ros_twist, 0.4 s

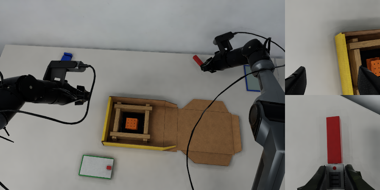R 545 -239 56, 31 46 -83, 57 -79 -22, 18. L 333 181 171, 39 -32 -86, -16 -95 28, 52. Camera 14 -31 821, 45 3 -89, 6 -100 0

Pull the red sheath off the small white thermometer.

right_twist: {linear: {x: -0.033, y: 0.106, z: 0.038}, angular: {x: 0.21, y: 0.04, z: 0.05}}
right_gripper: {position: 0.005}
left_twist: {linear: {x: 0.052, y: -0.059, z: 0.015}, angular: {x: -0.25, y: -0.01, z: 0.22}}
left_gripper: {position: 0.052}
